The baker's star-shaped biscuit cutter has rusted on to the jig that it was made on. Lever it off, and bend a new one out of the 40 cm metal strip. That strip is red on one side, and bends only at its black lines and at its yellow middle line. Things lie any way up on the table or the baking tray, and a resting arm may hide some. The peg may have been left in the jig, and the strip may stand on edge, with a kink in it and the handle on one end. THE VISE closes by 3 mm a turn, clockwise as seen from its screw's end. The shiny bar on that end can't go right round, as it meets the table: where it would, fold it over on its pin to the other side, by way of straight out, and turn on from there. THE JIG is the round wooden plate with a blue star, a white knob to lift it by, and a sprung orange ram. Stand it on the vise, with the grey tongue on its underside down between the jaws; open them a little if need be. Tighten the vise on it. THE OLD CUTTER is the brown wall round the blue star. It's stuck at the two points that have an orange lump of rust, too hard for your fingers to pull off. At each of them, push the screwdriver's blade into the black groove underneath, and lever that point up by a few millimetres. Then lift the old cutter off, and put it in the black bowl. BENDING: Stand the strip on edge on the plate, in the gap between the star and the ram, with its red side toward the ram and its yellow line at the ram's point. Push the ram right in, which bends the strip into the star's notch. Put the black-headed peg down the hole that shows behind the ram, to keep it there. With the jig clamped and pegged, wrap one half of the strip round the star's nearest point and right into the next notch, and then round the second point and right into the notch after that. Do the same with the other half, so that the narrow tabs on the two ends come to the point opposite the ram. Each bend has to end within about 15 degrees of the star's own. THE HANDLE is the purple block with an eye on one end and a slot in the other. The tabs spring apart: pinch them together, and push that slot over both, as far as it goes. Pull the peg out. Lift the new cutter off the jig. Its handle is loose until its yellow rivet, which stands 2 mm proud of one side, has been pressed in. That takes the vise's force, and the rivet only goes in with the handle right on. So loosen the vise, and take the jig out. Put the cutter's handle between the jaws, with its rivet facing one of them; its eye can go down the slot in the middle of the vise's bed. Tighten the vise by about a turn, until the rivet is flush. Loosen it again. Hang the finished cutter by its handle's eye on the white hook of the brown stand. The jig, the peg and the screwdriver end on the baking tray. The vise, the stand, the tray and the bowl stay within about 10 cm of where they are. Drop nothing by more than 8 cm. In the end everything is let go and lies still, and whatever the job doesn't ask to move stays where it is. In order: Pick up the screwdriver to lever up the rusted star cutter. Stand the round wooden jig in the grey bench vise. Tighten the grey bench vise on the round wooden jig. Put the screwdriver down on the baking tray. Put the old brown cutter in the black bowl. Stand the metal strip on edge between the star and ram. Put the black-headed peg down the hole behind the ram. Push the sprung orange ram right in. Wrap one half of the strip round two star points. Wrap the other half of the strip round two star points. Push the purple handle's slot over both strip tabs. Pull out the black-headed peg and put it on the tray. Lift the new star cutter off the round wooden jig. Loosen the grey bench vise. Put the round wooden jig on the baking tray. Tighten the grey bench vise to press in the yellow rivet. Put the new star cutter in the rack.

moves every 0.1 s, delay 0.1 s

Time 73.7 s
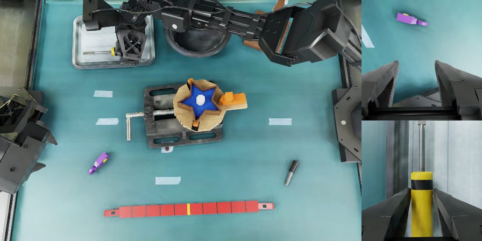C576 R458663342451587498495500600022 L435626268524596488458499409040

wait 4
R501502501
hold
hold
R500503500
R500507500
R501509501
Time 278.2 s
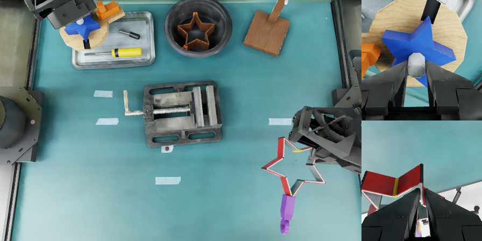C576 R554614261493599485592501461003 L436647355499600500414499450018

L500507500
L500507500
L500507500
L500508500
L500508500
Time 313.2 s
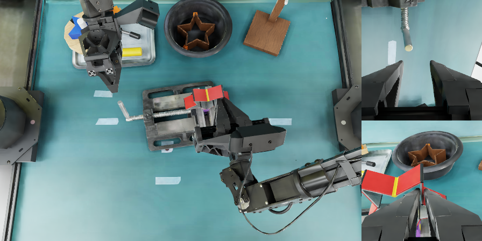C576 R519633296485523596598514512003 L464633303507582444511443418029

hold
hold
R501494501 L502493488507515499500
R500488500 L504487476514531497500
R501485500 L506483464517542496500
R500485500 L507482462518545497500
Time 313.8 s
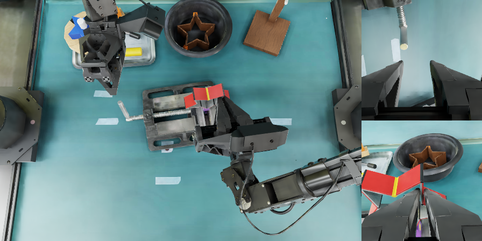C576 R519631296485523596598514512003 L465629300498588452492452413029

R500481500 L507482465519544497505
R500477500 L507482466519543497505
R500472500 L506483467519543497500
R500470500 L507483467519544497500
R500476500 L508485467519543497500
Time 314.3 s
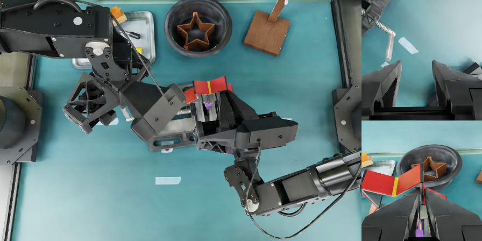C576 R519621296485523596598513512003 L467620284483598486433478429034

R499483500 L509486467520543498500
R498493499493501500498 L511487468519541498505
R497499499487501499498 L512488469519539498505
R495505499478502498498 L517491476516533498500
R493507500471504498498 L521493481514528499500
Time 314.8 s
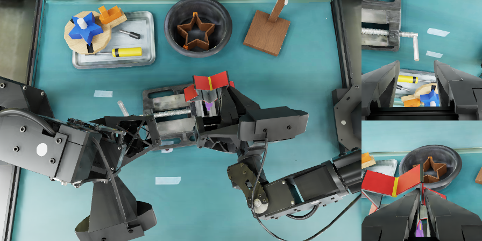C576 R519615295485532594598514511003 L471612270493597521402497480038

R493508500467504498498 L528497490510519500500
R493508499466504499498 L533500495507512500500
R493508498466504499498 L538503501505506500500
R492508497466504499498 L540505505503502500500
R491507496466504499498 L541505508
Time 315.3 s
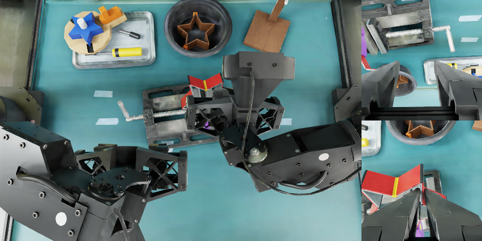C576 R517618295492572569599513498003 L484610265501595532400500504038

R491506496465504499498 L542506510
R491505496465505499498 L538505509
R490504495465505500498 L534506507
R490505495465505500498 L525504505
R489507494465504499498 L517504504
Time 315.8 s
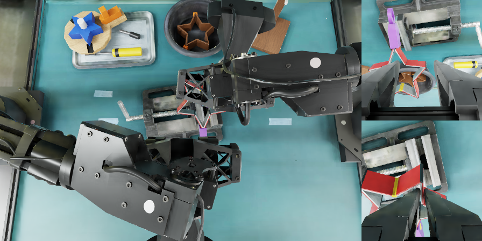C576 R514619294497597524599507488003 L500611267501595532400500504038

R489508494468504498498 L509503502
R490508495471504498498 L504503502
R491507495479504499498 L502503502
R492506496485503499498 L501504502
R494505496491502500498 L501503502
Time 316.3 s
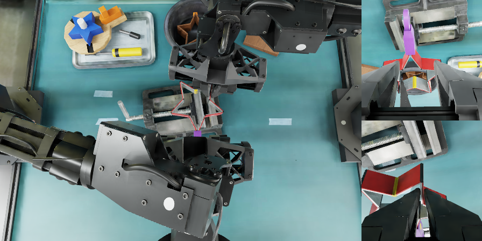C576 R512620293498599486598499482003 L503611268501595533400500504038

R495505497495501500498 L501503502
R495505498497501500498 L501504501
R495505498 L501502501
R495505499
R495505498
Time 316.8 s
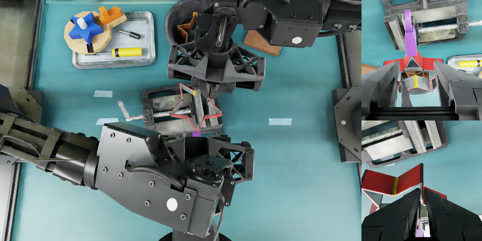C576 R512620292498598481598498481003 L503612268501594533400499504038

R496503500
R497502500
hold
hold
hold
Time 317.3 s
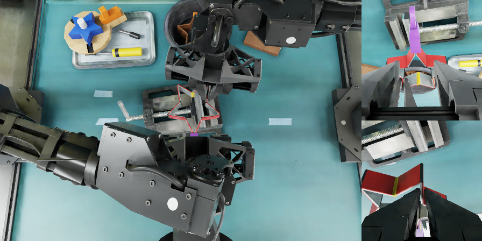C576 R511621292498598480598498481003 L503612268501594534400500504038

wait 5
L500512501502499500500
L501524501503498499500
L501531503504498499495
L500528505503498499500
L499523506
L498519508
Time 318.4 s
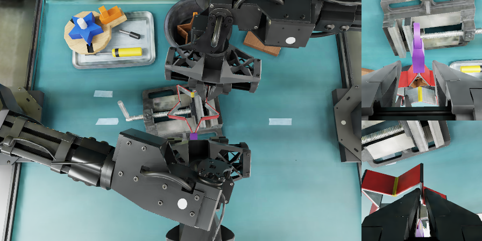C576 R511621292498598480598498481003 L505623270501593537400500502034

L497509506
L497500505
L497494502
L498492501
L498492501
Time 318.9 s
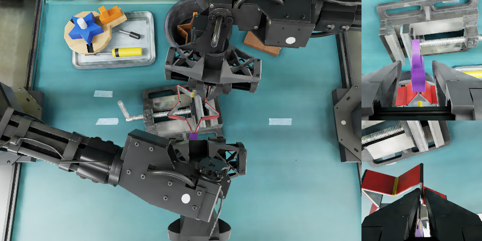C576 R511621292498598480598498481003 L505628271500593538400499502034

L498492501
L498493501
L498496501
L499498501
hold
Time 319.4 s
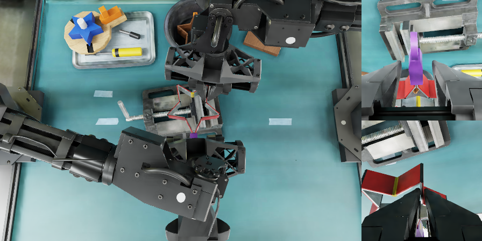C576 R511621292498598480598498481003 L504626271501593537400501501034

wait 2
L500501500500500499493
L501502501501500499493
L502502501501500498490
L501502500501499498493
L501501500501500499475
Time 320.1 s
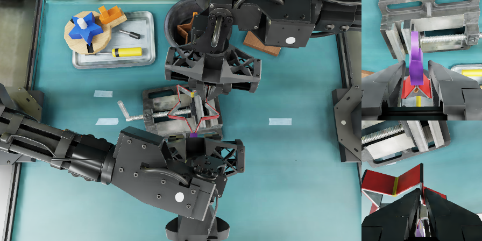C576 R511621292498598480598498481003 L504627272502592538400502501024

L500500500500500500478
L500500499500500500487
L500500499500500500487
L500500499500500500487
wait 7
R500500501500500500514
R500500500500500500506
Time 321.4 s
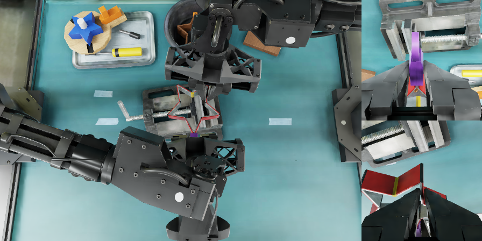C576 R511621292498598480598498481004 L504627272503592538400503500014

hold
hold
hold
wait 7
R500496501500500500506
R500493501500500500506
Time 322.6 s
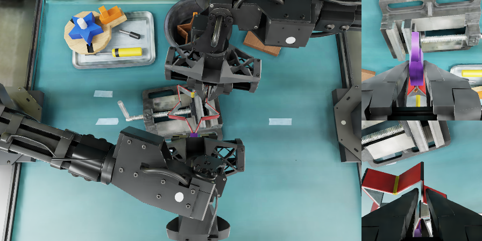C576 R510621292498598480598498481007 L504627272503592538400503500014

R500483504
R501475506
R503471508501500501500
R505471509502499501500
R521478517513493503509
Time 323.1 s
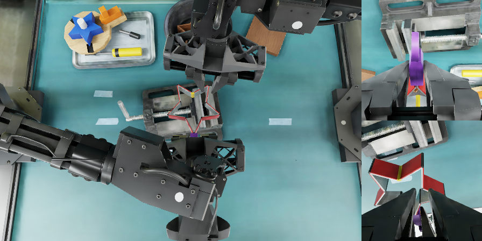C576 R511613294498598480598498481012 L504627272503592538400503500014

R536483524523487506509
R545487527529483508513
R548491526530482507509
R548494525531481506513 L503499511492495496490
R548496527531481506509 L507496523484489491490
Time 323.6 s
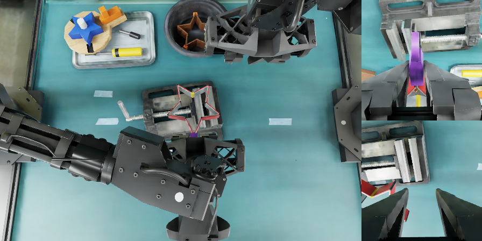C576 R527607305491599514600509502030 L505627271503593537400503500014

R547497527532481506513 L509492537478483487490
R547497528532481506509 L509489548476480486490
R546497527532480505513 L509490547475480486490
R546497527532480505509 L508490542474480486490
R541498525530482504512 L508491539473481486490
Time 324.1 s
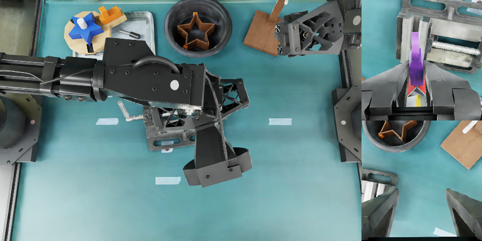C576 R549604317473580553594510533050 L510624286514599507405516472014

R536500522527484504508 L508490538473481485490
R524503515520488501505 L509490539474481485490
R516504511514491500500 L509490539474481485490
R507506507507495498500 L510489538473481485490
R502506504504498498500 L511490538473481485490
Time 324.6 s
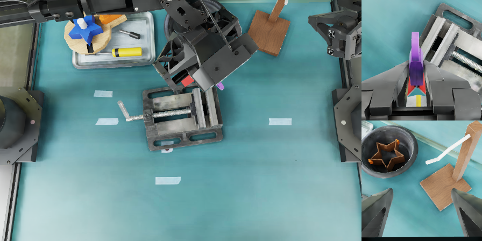C576 R562601324456558568585503552060 L516621305539588473424514437014

R499507502502499497500 L514491536474481486490
R498507501501499497500 L517492535474481486490
R498508500501499497500 L522500531474482487490
R498507500501499497500 L526507529475483488490
R499506500 L532511525476484489490
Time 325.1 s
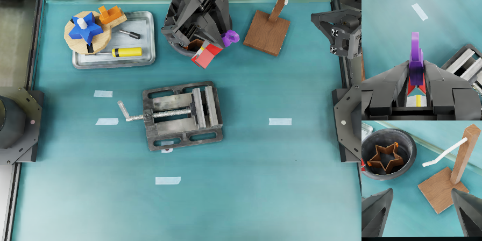C576 R563601325456558569585502553060 L523615318562567459444502417014

R499504500 L537513523476484490490
R499502500 L543512521478484489490
L547510520479484489490
L545510519482486490490
L542509518484488491490
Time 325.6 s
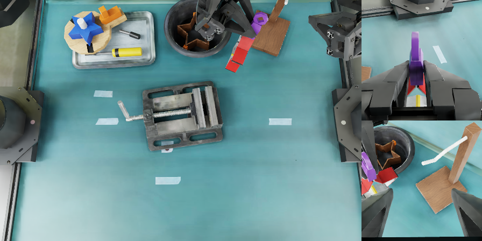C576 R562603325457558569585500553060 L540620326580543458463480409014

L533507515489493494490
L527505512494497497490
L515502508497499498490
L507501503
L503500501
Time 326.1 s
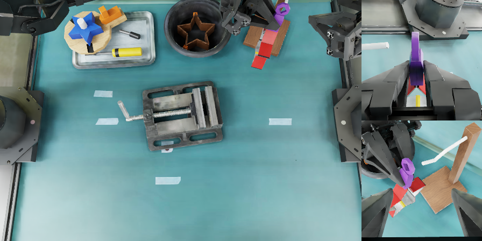C576 R562603325457558569585500553060 L552623332585534461469472409014

hold
hold
hold
hold
hold
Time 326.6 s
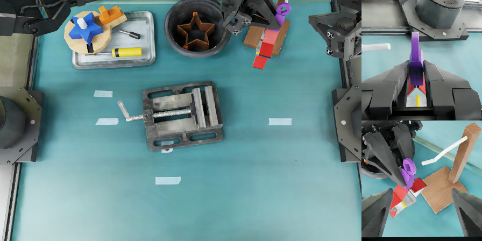C576 R562603325457558569585500553060 L552623332586533460469472409014

hold
hold
hold
L502501503498500500490
L504501506496500499490
L504503509495499499490
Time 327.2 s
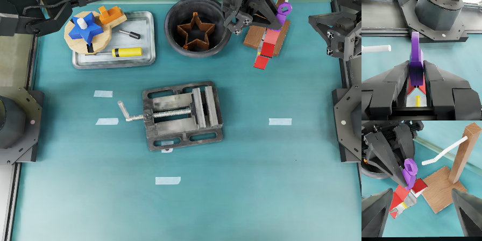C576 R562603325457558569585500553060 L553623332586532459468470410014

L505502511494499499490
L503500509496499499490
L499500509
L498498507
L498498506
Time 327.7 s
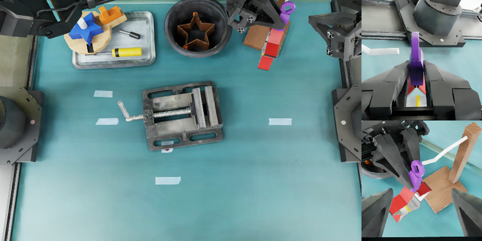C576 R562603325457558569585500553060 L555624333586529458468466412014

L498499505
L498499505
L498499505
L499500503
hold
hold
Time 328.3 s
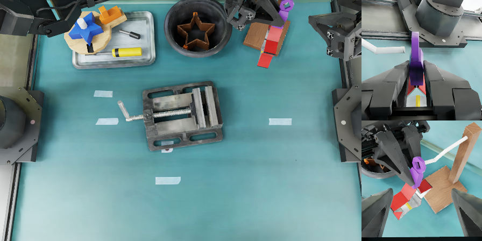C576 R562603325457558569585500553060 L555624334586529458469466411014

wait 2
L500501502499497499490
L501502502499494498490
L500501502500495499490
L499494500
L499489498
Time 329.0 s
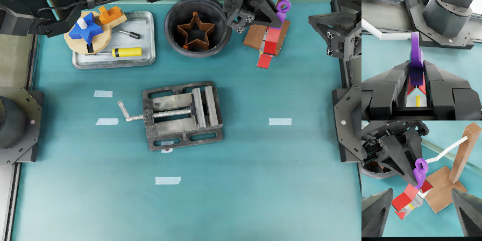C576 R562603325457558569585500553060 L555628336588528462473464411014

L499488498
L499487498
L499488498
L500489498
L500493498
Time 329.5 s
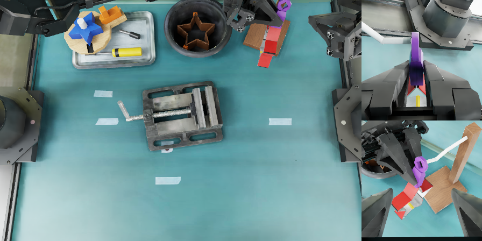C576 R562603325457558569585500553060 L555626336589528463474464410014

L500497498
L500499498
L500500498
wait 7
L501501502
L502502503
L503502505
L504503505
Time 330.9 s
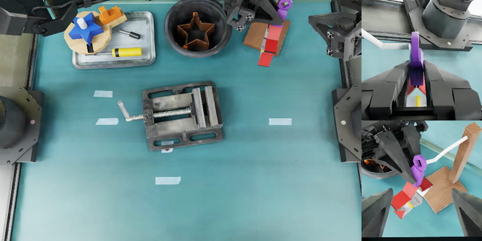C576 R562603325457558569585500553060 L555624336589527463473466410014

L504506506500501500490
L504511507
L503515509
L502518510500499501490
L503517510
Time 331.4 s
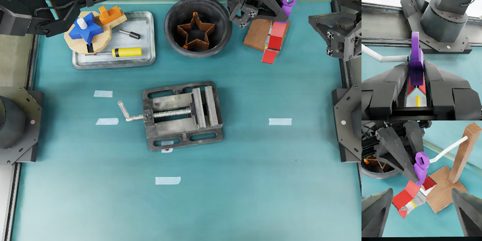C576 R562603325457558569585500553060 L556622336589526462470469410014

L503517511500499501490
L502516510
L501516510
L500514510
L500515510
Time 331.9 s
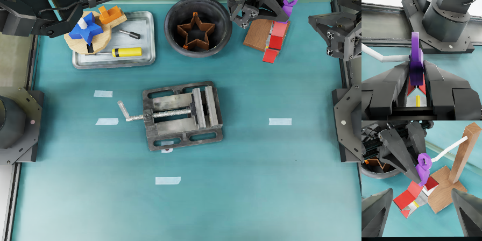C576 R562603325457558569585500553060 L557623336589526462470470409014

L500515510
L500515508
L500511507
L500507506
L499505506
L499504504
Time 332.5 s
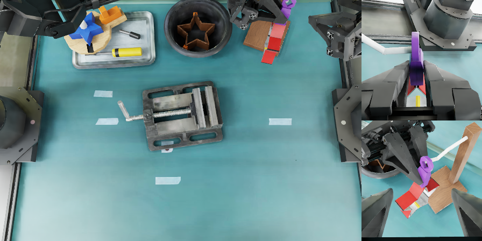C576 R562603325457558569585500553060 L557626337588527462470469410014

hold
L501500495
L501499495
L501500496
L501500496
L501500497
L500500497
L501499497
L501499498
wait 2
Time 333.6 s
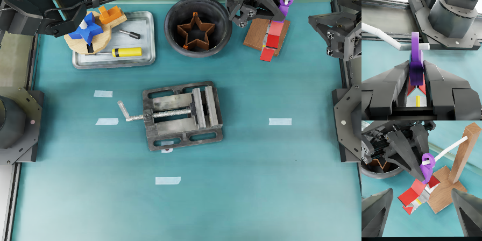C576 R562603325457558569585500553060 L556627339589527463472469409014

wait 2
L501501503504500499490
L502502505509500498490
L502504507512500497490
L503504508512500496490
L503503508512500496490
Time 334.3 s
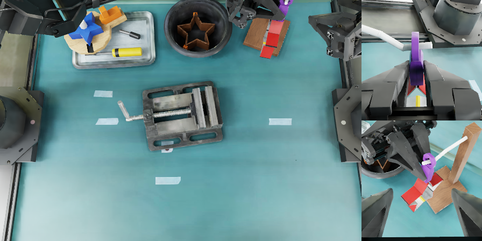C576 R562603325457558569585500553060 L557627341589528465471478407014

L503503508512500496490
L503501508513499495490
L503501508513499495490
L502502505508499497490
L500503503503500500490
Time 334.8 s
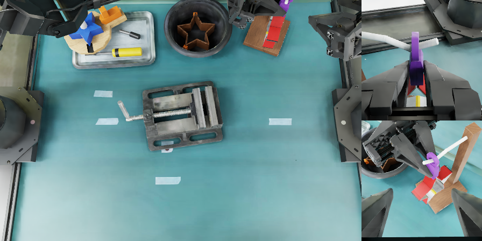C576 R562603325457558569585500553060 L558628344592528471470498405014

L499503501
L499503502
hold
hold
hold
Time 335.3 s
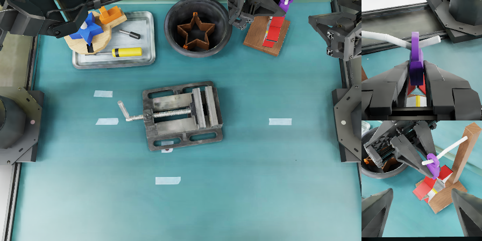C576 R562603325457558569585500553060 L558629344591529471470500405014

L500500501500500499505
hold
hold
hold
hold
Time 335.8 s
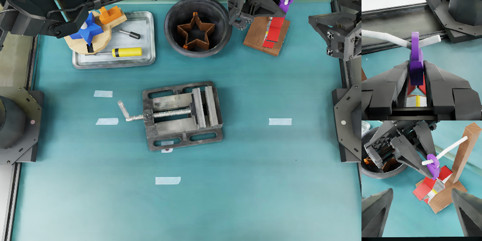C576 R562603325457558569585500553060 L558629344592528471470500405014

L500499501500500500514
hold
L500500501500499500496
L500502500500500500491
L499502501500500501495
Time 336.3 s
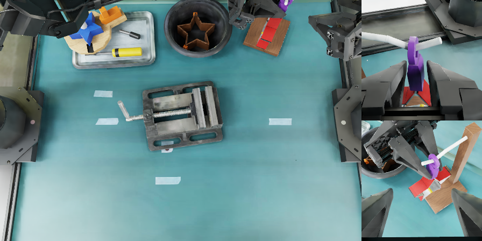C576 R562603325457558569585500553060 L559628344592528471470500405020

hold
L500503499
hold
L500500500500500500509
L500499500500500500509
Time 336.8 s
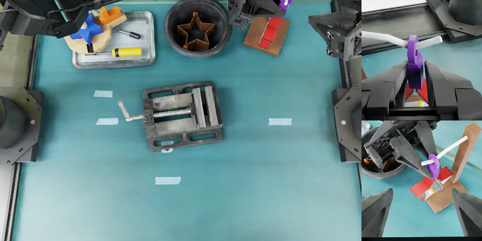C576 R562603325457558569585500553060 L559629344591528471470500405019

L500499500500500500505
hold
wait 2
L498499500500500500507
L496500501500500500507
L489496503
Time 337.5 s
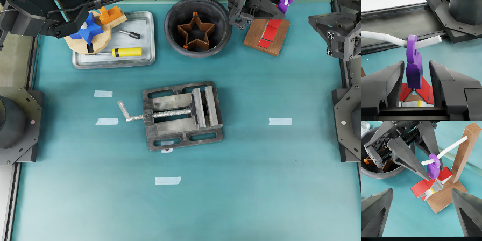C576 R562603325457558569585500553060 L558629344591529471470500405029

L483494504
L479485507
L477478510
L471477508
L466476508
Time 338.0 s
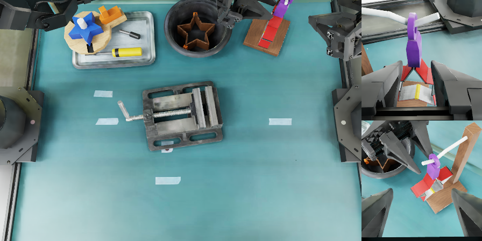C576 R562603325457558569585500553060 L551630346591530471470499405031

L461475499
L459473491
L458475479
L458475471
L461477471
